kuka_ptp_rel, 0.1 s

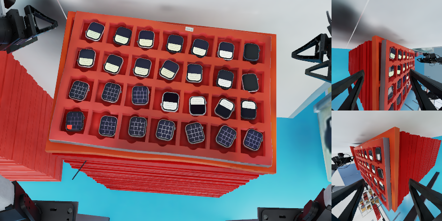R joints -23 133 90 -63 -51 -21, 394 -334 21, 15 78 -61, -9 -60 -79, 97. L joints 17 114 78 -37 47 1, 431 315 84, 40 -63 -66, 0 -72 69, 97. Camera -2 0 850, 30 1 -95, 3 -100 0

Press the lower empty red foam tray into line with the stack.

R: PTP_REL {A1 -0.10, A2 -0.09, A3 0.20, A4 -0.31, A5 0.24, A6 -0.19}
R: GRIP(97.9)
L: PTP_REL {A1 0.01, A2 0.15, A3 0.61, A4 -0.81, A5 -0.08, A6 0.06}
L: GRIP(97.9)
